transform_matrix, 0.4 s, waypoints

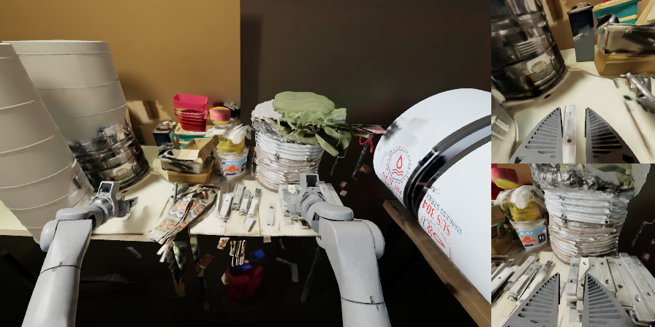R 626 -151 176, 87 3 -49, 3 -100 0, 42. L 678 520 87, 85 15 -51, 6 -98 -17, 43. Base. Camera 52 27 670, 84 0 -54, 1 -100 1
right matrix: 0.492 0.028 0.870 0.626 0.010 -1.000 0.026 -0.151 0.870 -0.004 -0.492 0.176; gripper: 0.042
left matrix: 0.530 0.065 0.846 0.678 -0.113 -0.983 0.146 0.520 0.840 -0.173 -0.514 0.087; gripper: 0.043
base: 0.000 0.000 0.000

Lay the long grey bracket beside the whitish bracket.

right matrix: 0.492 0.028 0.870 0.626 0.009 -1.000 0.027 -0.151 0.871 -0.005 -0.492 0.176; gripper: 0.044
left matrix: 0.395 0.048 0.917 0.648 -0.176 -0.976 0.126 0.384 0.902 -0.212 -0.377 0.150; gripper: 0.044
